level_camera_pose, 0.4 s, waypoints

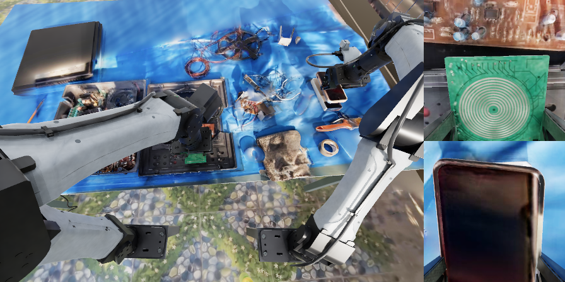R 427 489 437, -2 96 28, 100 0 5, 66. L -56 505 209, 2 99 15, 100 -3 6, 64. Camera 547, -1 91 42, 100 1 0
R607622359498596528600500505066 L486626302502599515600497506064

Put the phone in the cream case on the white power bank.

R607622359498596528600500505026 L485627302500599516600499507023
